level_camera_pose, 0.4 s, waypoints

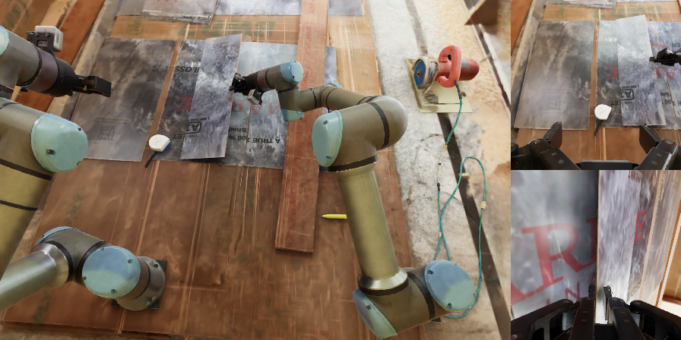R -100 951 866, -71 61 34, -64 -77 6, 11. L -399 568 511, 3 88 48, 100 1 -7, 88. Camera 992, -1 88 47, 100 1 0
R475738466429561534436423506011 L400642378503588548600501493088

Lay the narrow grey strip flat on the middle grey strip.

R476740466429562534436423506000 L400642378503588548600501493087
